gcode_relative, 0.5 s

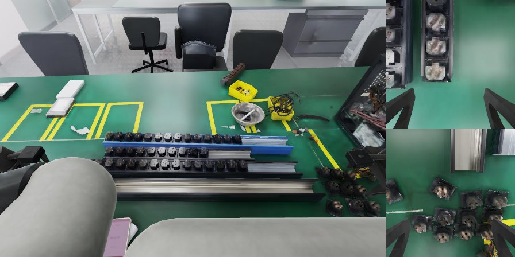R 343 -433 165, 1 18 -98, 100 0 1, 89. L 356 510 152, 0 -45 -89, -100 -1 0, 76. Base. Camera 62 60 670, 70 0 -72, 0 -100 0

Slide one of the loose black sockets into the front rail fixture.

T2 G91 G1 X0.0 Y0.0 Z0.0 A0.0 B0.0 C0.0 S76.1
M100 (base) 24.9 3.5 0.0
